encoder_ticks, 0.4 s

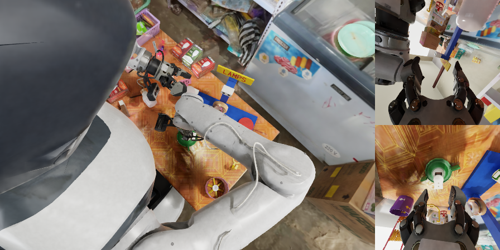R joints 7 -73 -30 -106 -25 -24 61, 283 -34 100, -1 0 -100, 86 52 -1, 53. L joints 14 -22 11 -120 -175 10 -2, 371 63 272, 37 -87 -33, 79 48 -39, 73. Camera 128 -177 925, 20 19 -96, 71 -71 1
2123,1218,1705,844,1763,1773,2737,53,2207,1799,2169,684,53,2161,2027,73

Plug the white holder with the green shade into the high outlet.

2099,1208,1690,869,1734,1779,2721,54,2207,1799,2169,684,53,2161,2027,74
